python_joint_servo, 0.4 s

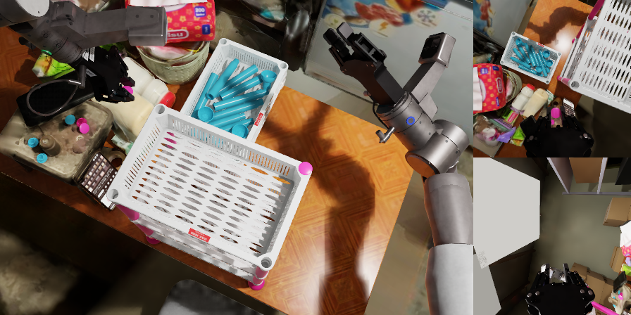R joints 64 13 -62 -38 130 49 46, 603 51 441, 19 85 49, 19 45 -87, 29. L joints 21 118 -25 -97 -52 39 -70, 417 332 357, 16 -29 -94, -89 -45 -1, 19. Camera 172 17 1018, 30 14 -94, 43 -90 0
right.servo_j([1.121, 0.226, -1.075, -0.665, 2.266, 0.856, 0.801])
right.gripper.move(0.029)
left.servo_j([0.365, 2.058, -0.440, -1.688, -0.903, 0.685, -1.227])
left.gripper.move(0.019)

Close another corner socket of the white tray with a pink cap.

left.servo_j([0.463, 2.129, -0.672, -1.722, -0.935, 0.867, -1.256])
left.gripper.move(0.000)
